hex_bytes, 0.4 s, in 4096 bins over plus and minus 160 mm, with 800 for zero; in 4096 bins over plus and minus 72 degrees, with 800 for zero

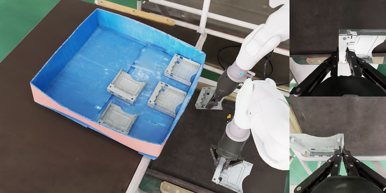R 268 1095 806, -25 97 8, -40 -2 -92, 2. L 275 1088 528, -5 100 -1, 90 4 -43, 19. Camera 1239, 0 79 62, 100 0 0

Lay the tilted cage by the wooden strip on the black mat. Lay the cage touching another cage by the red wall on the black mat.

9047F7A127F87F7805FFF8928319DB80F7FF7D4FFF
